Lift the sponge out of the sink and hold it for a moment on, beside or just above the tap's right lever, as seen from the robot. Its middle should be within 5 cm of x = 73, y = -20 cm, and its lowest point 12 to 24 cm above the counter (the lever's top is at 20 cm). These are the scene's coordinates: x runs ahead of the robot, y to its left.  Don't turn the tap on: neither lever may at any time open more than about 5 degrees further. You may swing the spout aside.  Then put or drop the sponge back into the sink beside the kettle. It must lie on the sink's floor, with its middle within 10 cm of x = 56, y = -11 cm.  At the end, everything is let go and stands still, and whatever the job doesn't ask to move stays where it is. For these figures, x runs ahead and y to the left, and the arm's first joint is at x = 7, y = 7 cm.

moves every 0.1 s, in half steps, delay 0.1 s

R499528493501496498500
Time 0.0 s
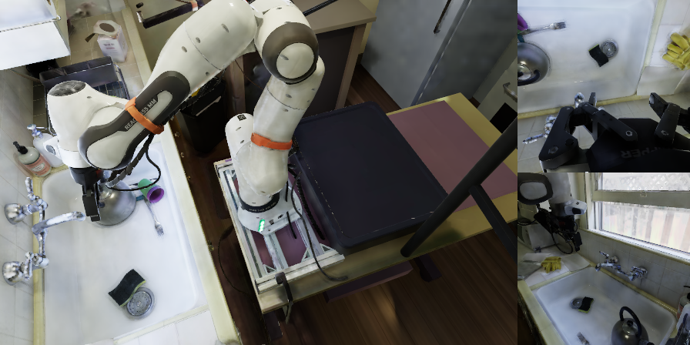C555 R389693358486595473533479408081e509592400

R500554488503492499500
R499582481505488498500
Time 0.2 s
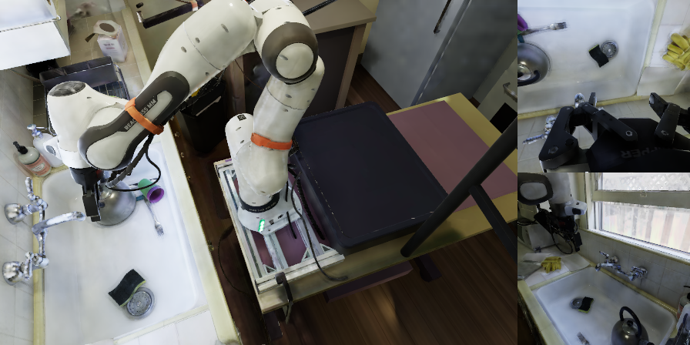C555 R389694358486595473533479408081e508592400

R498600474505482498500
R499600472505482498500
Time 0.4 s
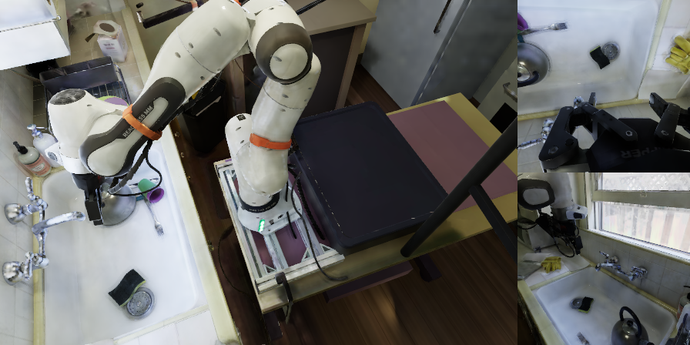C555 R389700357487596475536481409081e505591398

R497600473505480498500
R496598475505478498500
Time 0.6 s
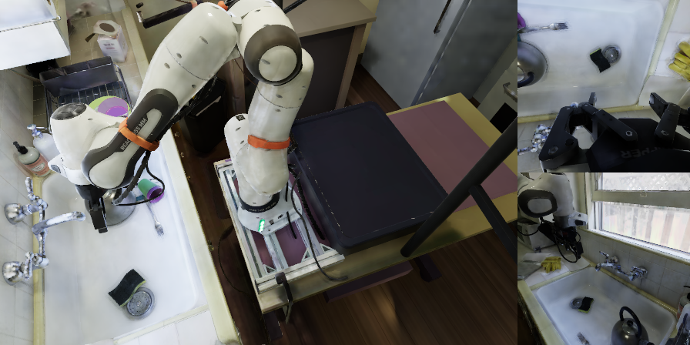C555 R389707355489597476540482410081e499590396

R497600476505476498500
R496572482504482500500
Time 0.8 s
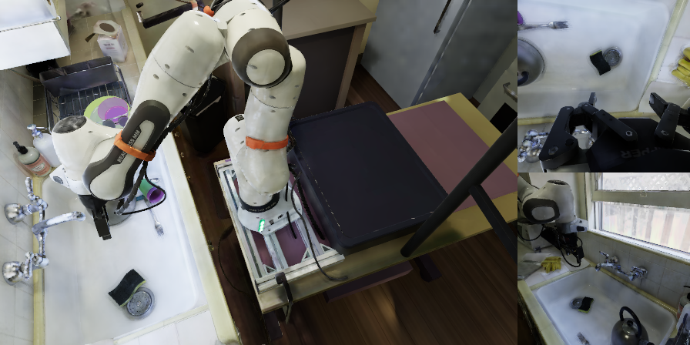C555 R389714353491597478544484412081e493590393

R495574484504480500500
R493576483506478501500
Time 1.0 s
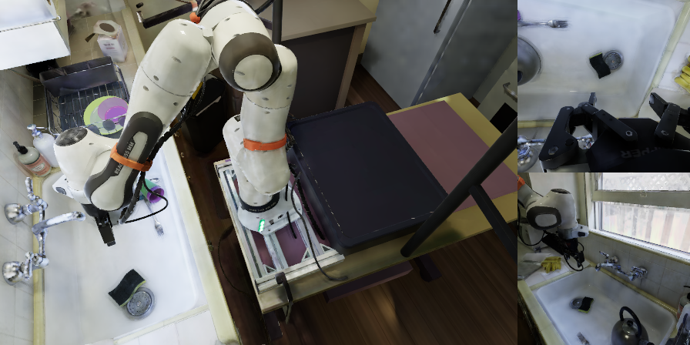C555 R389720352493598479548485414081e488590391

R491586479507474499500
R491566484504480500500
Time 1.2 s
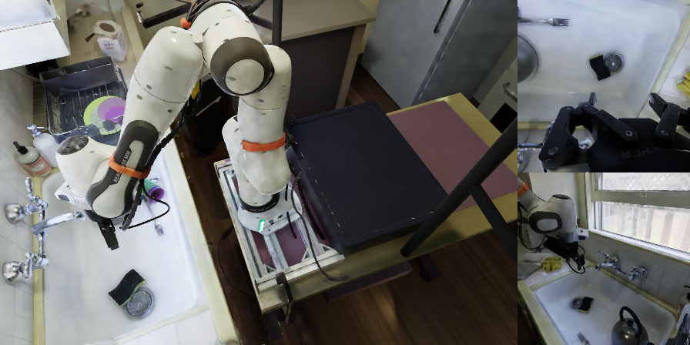C555 R390726351494598480553486416081e484591388

R485572482507478499500
R482578483506476501500
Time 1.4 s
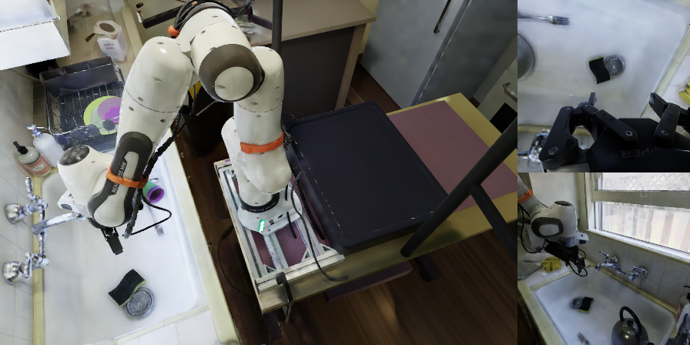C555 R390731350496598482557487419081e479592385

R481588481509472500500
R484570484506480501500
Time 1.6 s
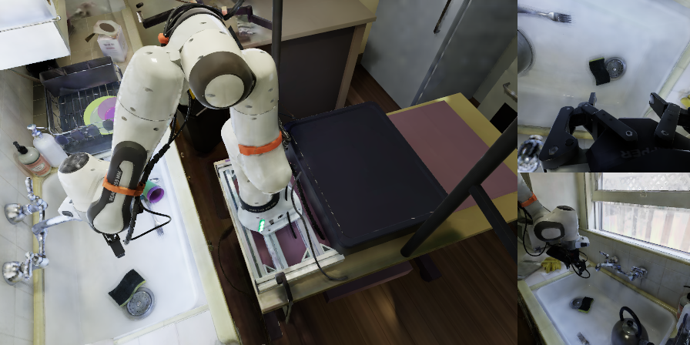C555 R390736349497599483561489422081e474593382

R480576482508478502500
R478580481508476502500
